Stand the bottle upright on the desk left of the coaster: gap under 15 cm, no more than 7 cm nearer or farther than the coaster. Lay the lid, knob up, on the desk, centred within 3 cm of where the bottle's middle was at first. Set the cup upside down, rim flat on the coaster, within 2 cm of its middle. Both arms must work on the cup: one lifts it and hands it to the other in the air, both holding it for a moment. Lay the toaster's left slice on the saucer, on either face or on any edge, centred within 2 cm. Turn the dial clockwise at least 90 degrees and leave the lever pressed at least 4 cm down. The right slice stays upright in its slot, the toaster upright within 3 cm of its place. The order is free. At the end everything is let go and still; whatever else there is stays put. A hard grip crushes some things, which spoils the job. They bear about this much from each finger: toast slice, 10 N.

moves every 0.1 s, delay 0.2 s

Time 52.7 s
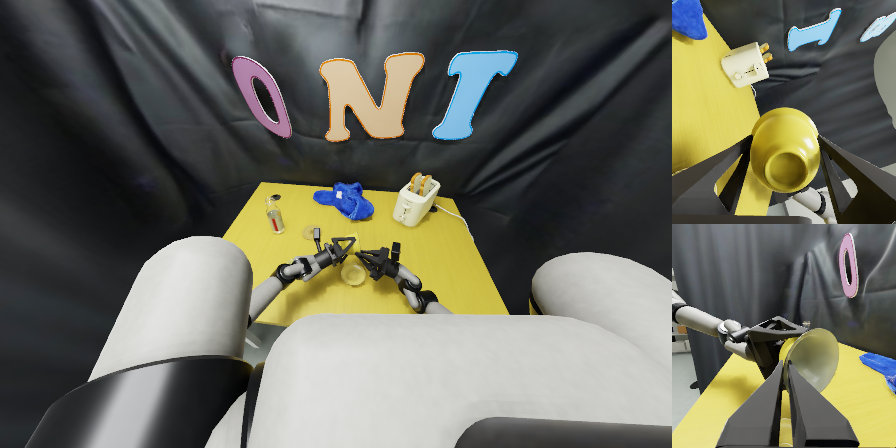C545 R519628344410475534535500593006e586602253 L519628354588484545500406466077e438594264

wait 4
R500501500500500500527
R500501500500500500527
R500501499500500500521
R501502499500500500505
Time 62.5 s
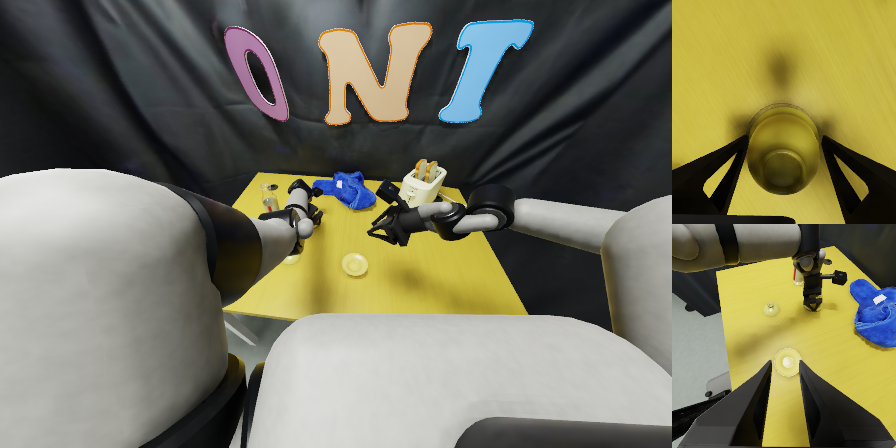C545 R525591336432564536546500589032e620535266 L474646402521593529580500440089e476562308

L498484498
L497472497e491428519
R498495499e500500500 L500462497501499499500e490413521
R499499500 L500448500503498499500e492414515
R501505500 L508436514511496496500e497429504
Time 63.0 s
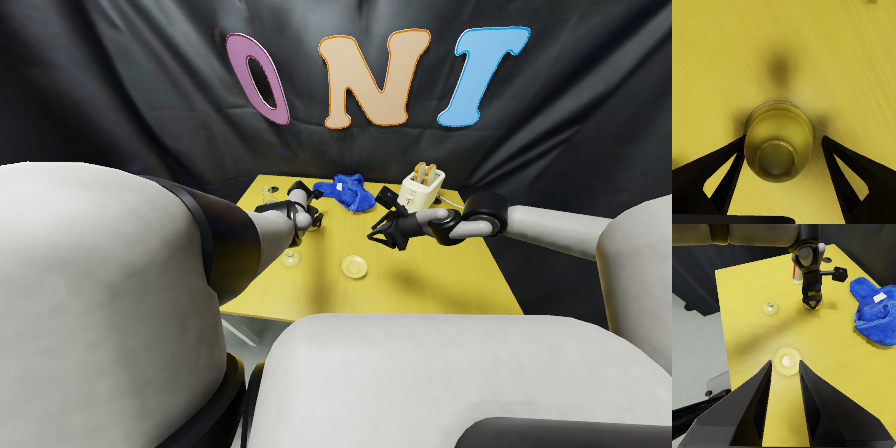C546 R520598335432564536547499589032e616543265 L471652397523594526580497441089e471557309

R501506499 L516442517514494492500
R501503500 L518454512510493490500
R501503500 L510477504505495494500
R501502500 L501491501504498499500
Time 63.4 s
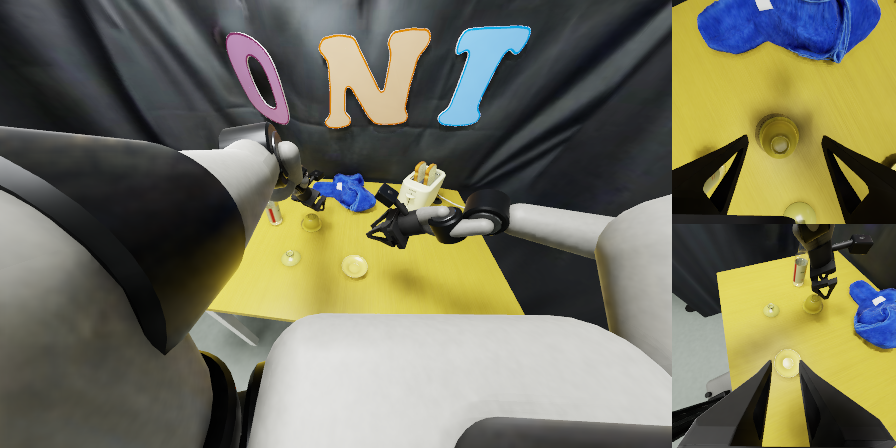C546 R520598335432564536547500588032e616542265 L476630402528587540584498445089e469534312

L508484503504497495500
R497493500 L509483501504497495500
R498495500 L504487498504498498500
R499501498 L510477504505496495500
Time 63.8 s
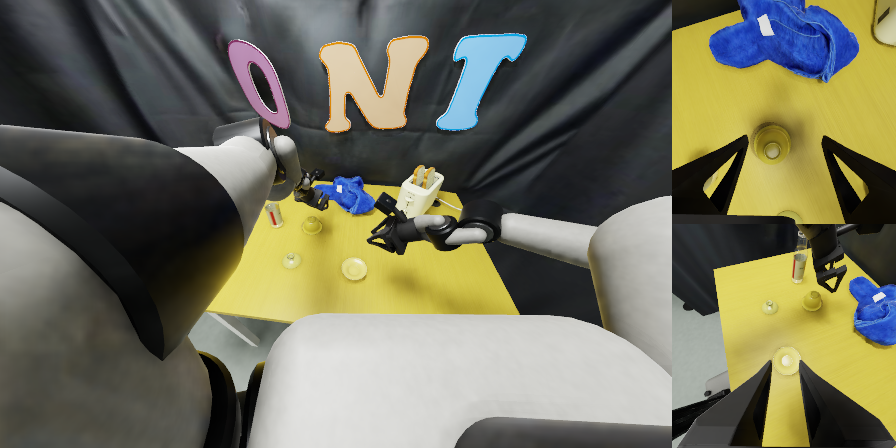C546 R526597337433564538548499588032e620539265 L486623404533582546586495449089e473526313

R499503498 L509482501504497495500
R499502499 L504487500502499498500
R499503498 L502494499
R500505500
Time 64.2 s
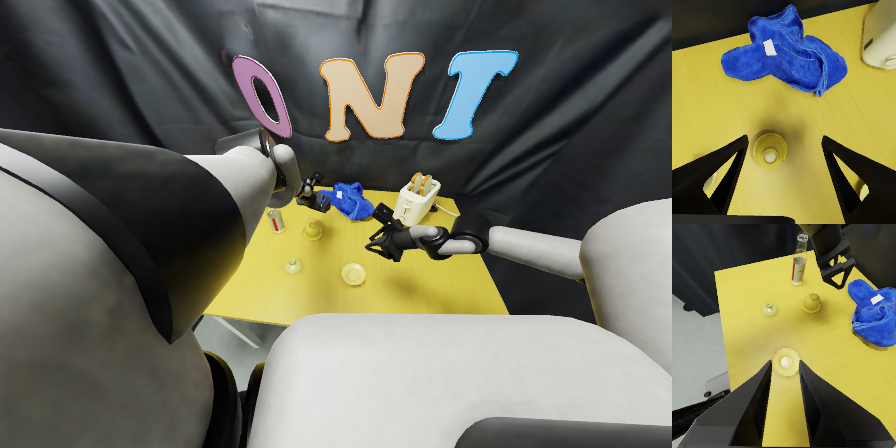C545 R526608337433564538549500587032e619548266 L487628407535578552587494451089e472533315

R500508499 L502501498
R500506499
R500503500
hold
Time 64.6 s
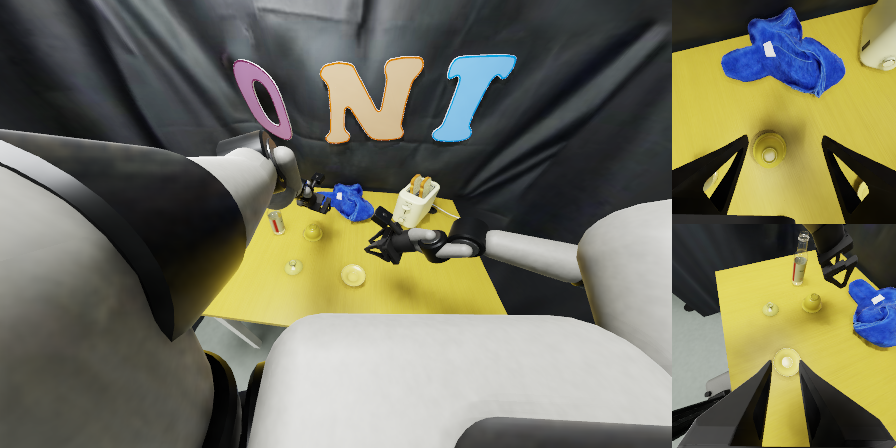C546 R525611336433564537547500588032e618549266 L486630405534578552587494452089e472533313

hold
hold
hold
hold
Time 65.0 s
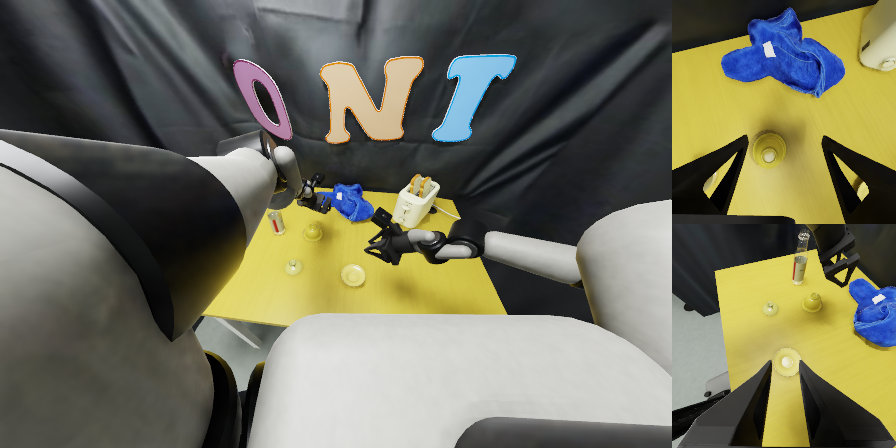C546 R525612336433564537547499588032e618550266 L486630405534578552587493452089e472533313

L498500501e500500500
L495500503500499501500e500503500
L491502506501498502500e500507500
L486502511501497502500e500512500
L482503513501496503500e500516500
L481503514501496503500e500520500
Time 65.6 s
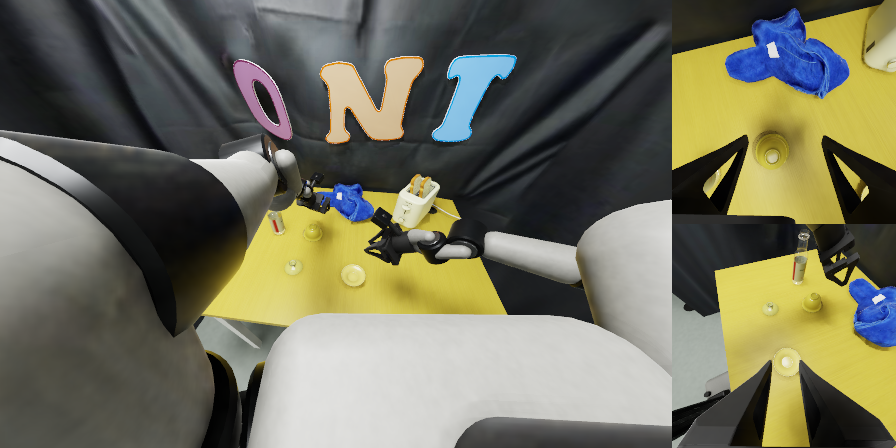C546 R525612336433564537547499588032e618550266 L483631408532578554589496454089e472536313

L482504515501496503500e501523499
L482503516501496503500e501526498
L485502514501496502500e502528497
L490501513502496501500e501529495
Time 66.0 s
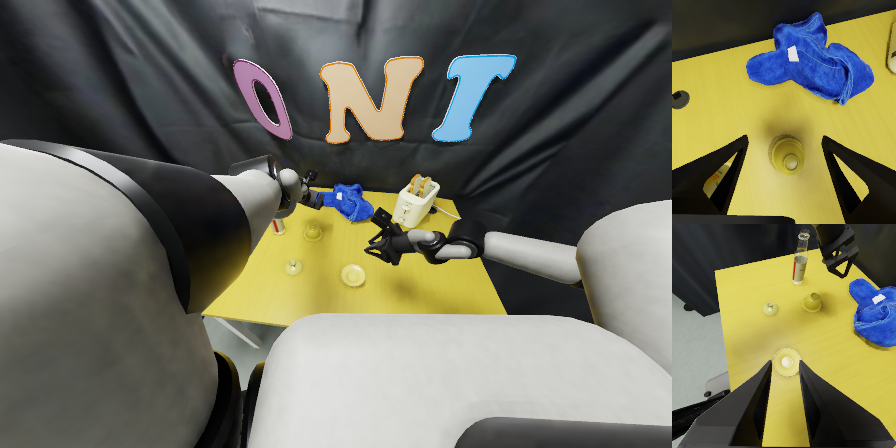C546 R525612336433564537547499588032e618550266 L475631415524578558592501460089e472545313

L494499512502496500500e501531494
L496497509503497500500e502532492
L499496508503497500500e503533490
L505495504503497499500e504537487
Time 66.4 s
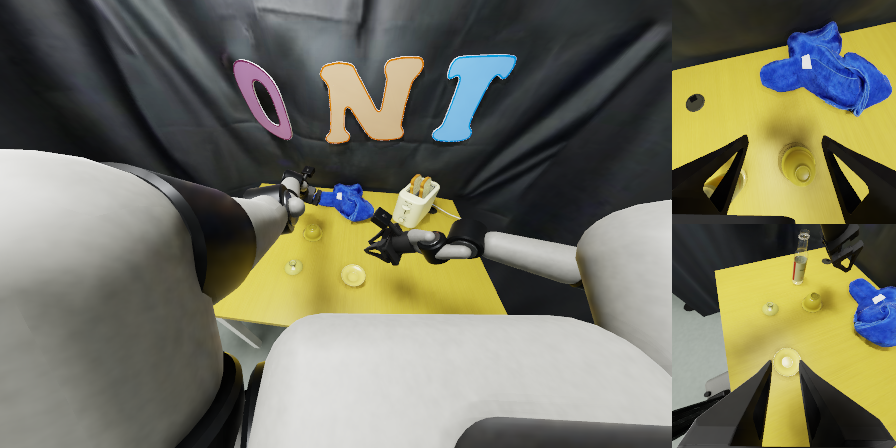C546 R525612336433564537547499588032e618550266 L473629421521575562593503465089e473557311

L514492501503498497500e505537485
L520490497503499496500e506534484
L523489493503500495500e506531483
L525487490504501494500e506530482
